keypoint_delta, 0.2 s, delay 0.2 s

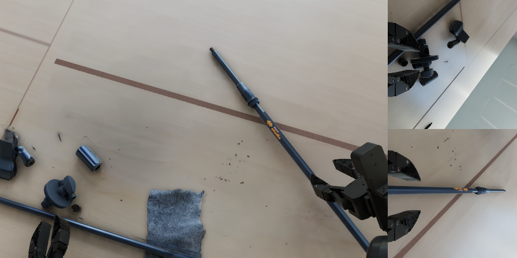R 295 908 192, -30 81 51, 85 -1 52, 55. L -310 927 79, -7 41 91, 85 -46 27, 35. Camera 1007, 0 95 31, 100 0 0

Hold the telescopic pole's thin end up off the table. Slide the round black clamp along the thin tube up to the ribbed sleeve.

R499507506502502496493503495 L506509497494499501504498502
